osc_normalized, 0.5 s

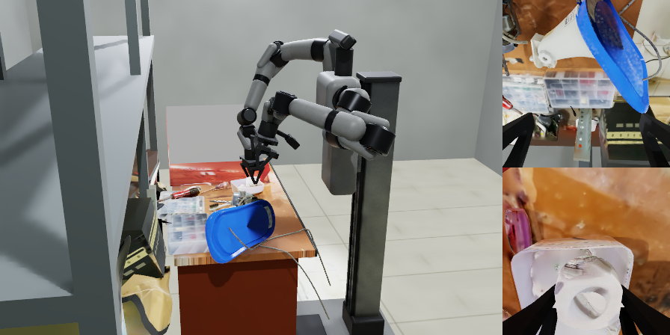R 278 -179 58, -5 1 -100, -32 95 3, 47. L 300 199 268, 30 0 -95, -5 100 -1, 89. Camera 465 1805 836, -8 -94 -34, -100 9 0

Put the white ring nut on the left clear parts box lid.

[0.162, 0.247, 0.523, -0.006, -0.003, -0.456, 0.95, 0.000, 0.000, 0.000, 0.000, 0.000, 0.000, -0.97]
